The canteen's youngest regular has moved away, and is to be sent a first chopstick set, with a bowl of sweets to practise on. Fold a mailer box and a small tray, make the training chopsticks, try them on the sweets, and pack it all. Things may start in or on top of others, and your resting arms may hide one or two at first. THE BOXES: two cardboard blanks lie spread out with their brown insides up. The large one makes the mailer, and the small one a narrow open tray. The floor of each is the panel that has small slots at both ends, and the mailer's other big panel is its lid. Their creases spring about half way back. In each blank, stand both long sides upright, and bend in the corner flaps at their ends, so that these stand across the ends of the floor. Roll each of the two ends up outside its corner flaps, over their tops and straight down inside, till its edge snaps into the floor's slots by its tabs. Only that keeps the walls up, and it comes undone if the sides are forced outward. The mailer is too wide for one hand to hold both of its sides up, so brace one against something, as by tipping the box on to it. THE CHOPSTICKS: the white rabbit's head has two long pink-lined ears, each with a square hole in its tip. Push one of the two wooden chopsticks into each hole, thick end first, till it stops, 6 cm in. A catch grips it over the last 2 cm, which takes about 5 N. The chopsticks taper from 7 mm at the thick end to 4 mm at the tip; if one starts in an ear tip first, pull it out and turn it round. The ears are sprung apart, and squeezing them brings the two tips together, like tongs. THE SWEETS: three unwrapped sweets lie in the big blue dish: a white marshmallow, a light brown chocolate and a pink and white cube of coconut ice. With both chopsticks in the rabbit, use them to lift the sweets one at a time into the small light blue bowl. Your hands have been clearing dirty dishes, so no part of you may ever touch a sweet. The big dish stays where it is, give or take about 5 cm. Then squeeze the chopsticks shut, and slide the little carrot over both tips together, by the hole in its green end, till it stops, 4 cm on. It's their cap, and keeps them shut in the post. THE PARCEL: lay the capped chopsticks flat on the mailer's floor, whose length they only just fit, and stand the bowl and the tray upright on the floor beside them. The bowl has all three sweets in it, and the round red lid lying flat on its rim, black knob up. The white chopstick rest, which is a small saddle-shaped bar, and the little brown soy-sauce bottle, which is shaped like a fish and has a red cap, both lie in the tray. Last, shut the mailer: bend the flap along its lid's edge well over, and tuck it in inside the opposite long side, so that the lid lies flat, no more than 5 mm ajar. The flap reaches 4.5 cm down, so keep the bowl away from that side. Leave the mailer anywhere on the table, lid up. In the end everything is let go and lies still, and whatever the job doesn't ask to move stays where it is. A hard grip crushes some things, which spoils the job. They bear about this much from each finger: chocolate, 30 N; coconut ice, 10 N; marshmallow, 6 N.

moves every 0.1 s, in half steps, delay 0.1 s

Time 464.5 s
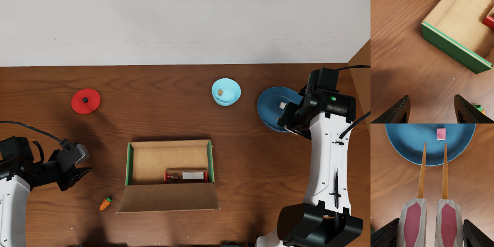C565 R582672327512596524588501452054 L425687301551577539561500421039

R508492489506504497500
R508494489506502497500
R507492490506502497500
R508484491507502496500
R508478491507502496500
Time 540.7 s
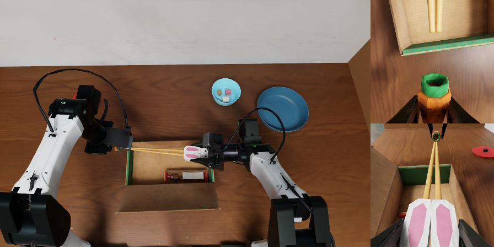C565 R505689310405531507508502600045 L441692316517598498490500401023

L499496499
L497496497
L497496497
L497496497
L497496497
L497496497
L497496497
L497496497
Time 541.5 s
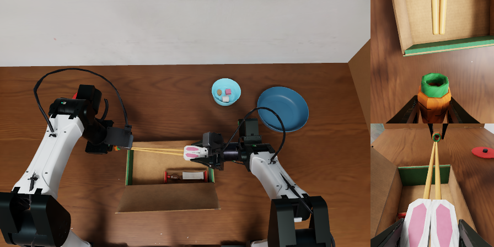C565 R505688310405531507508501600045 L441691316517598499491501400023

L497498497
L497502497
L497502497
L497502497
L497502497
L497502497
L497502497
L504502496497498508490
L511502494497498514490
L517502494496496518490
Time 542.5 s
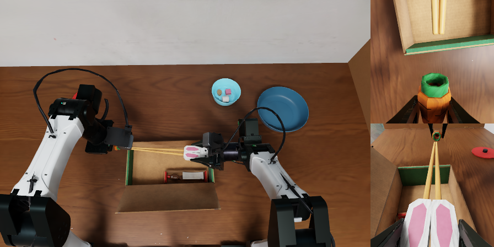C565 R505688310405531507508501600045 L442691316515599500491501400023

L516500496497494520490
L506498500497494517490
L504498504497494511490
L506496508499494507490
L511498508
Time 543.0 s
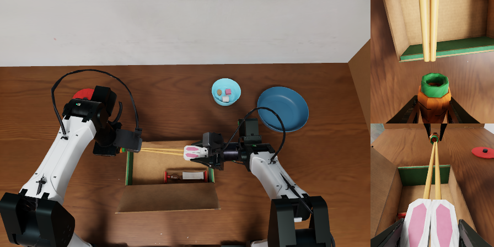C565 R505688310405531507508501600045 L445691314506600499491499400023

L516502507
L510502507
L506502508
L501502510
L500502508
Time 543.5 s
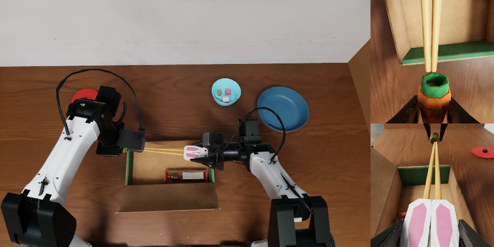C565 R505688310405531507508501600045 L447691314505600499492500400023

L500502508
L500504508
L501504507
L501504507
L500504508
L500504508
L500504508
L501504507
L500504508
L501504507
L500506506
L500506506
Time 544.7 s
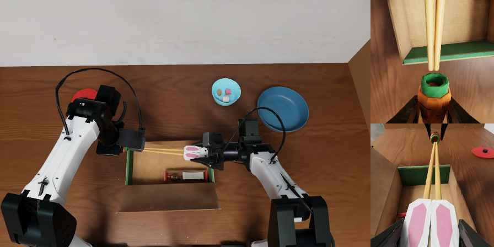C565 R505688310405531507508501600045 L447690315505600500493500400023

L500508506
L500508506
L501508504
L500508506
L501508504
L501508504
L500508506
L500508506
L500508506
L501510507
L500512508
L500508506
L500502503
hold
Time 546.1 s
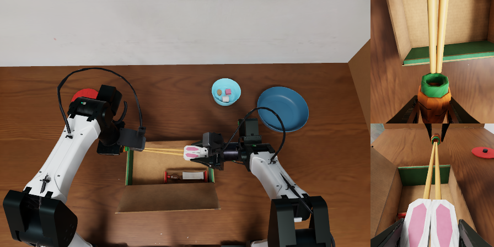C565 R505688310405531507508501600045 L447691315505600499493499400023

hold
hold
hold
hold
hold
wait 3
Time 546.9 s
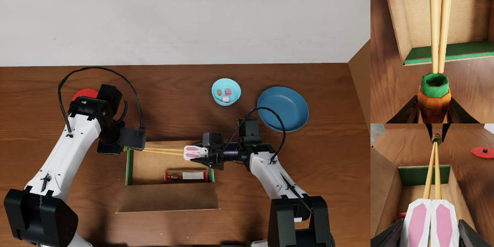C565 R505688310405531507508501600045 L447691315505600498493499400023

hold
L501500499
L501500496
L503500494
L503500494
L506500494
L507500493
L510500493
L511500494
L514500494
